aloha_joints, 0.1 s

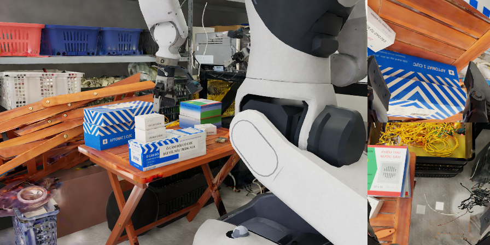R joints -99 -79 95 -126 -78 -4 65, 461 -256 268, 81 9 -57, 11 -99 1, 126. L joints -11 -69 57 -103 70 -32 -18, 362 193 143, 11 8 -99, -54 84 1, 88. Camera -499 786 334, 76 -61 -22, -62 -78 0
[-0.199, -1.210, 1.001, -1.802, 1.219, -0.565, -0.311, 0.70, -1.726, -1.371, 1.659, -2.201, -1.357, -0.065, 1.128, 1.00]

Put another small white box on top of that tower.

[-0.114, -1.284, 0.936, -1.676, 1.087, -0.577, -0.370, 0.69, -1.726, -1.371, 1.659, -2.201, -1.357, -0.065, 1.128, 1.00]
